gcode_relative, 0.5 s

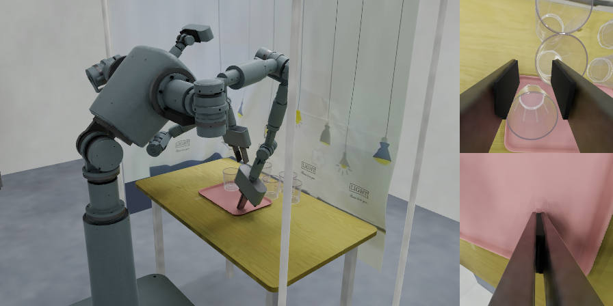R 358 -63 16, 0 44 -90, 0 -90 -44, 0. L 520 139 128, 30 -3 -95, 14 -99 7, 37. Camera -658 -1383 865, 55 76 -34, 81 -59 0

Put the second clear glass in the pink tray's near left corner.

T2 G91 G1 X15.5 Y-5.4 Z-40.4 A0.3 B0.0 C0.0 S30.1
